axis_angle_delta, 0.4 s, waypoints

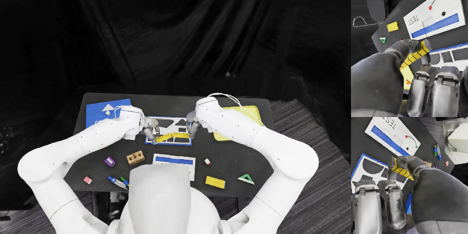R 411 -102 248, -54 8 -84, -84 4 54, 9, tips -40 -88 194, -39 -102 193, -22 -77 99, -3 -78 93, 16 -85 82. L 400 59 217, -53 -21 -82, 84 -2 -54, 9, tips -43 83 193, -45 99 192, -28 75 100, -8 77 94, 9 86 86. Camera 78 -28 1154, 43 -1 -90, -1 -100 0

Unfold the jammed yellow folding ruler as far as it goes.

right position: 1.2 0.4 1.9; rotation: -0.85 0.04 0.52 15.4; gripper: 0.0; thumb: 0.0 0.0 0.0
left position: 1.1 0.5 1.8; rotation: 0.83 -0.06 -0.55 15.3; gripper: 0.0; thumb: 0.0 0.0 0.0; ring: 0.0 0.0 0.0
